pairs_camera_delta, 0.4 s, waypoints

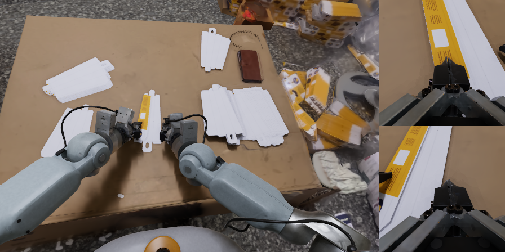R -95 -8 888, -39 -35 85, 92 -10 38, 0. L -176 -10 880, 26 -24 94, 95 24 -20, 0. Camera 804, 15 -45 -88

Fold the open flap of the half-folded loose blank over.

R: position x=-9 y=+6 z=+8 rotation rx=-0.1 ry=+0.2 rz=-0.4 | L: position x=-3 y=+4 z=+3 rotation rx=-0.5 ry=-0.3 rz=+0.0
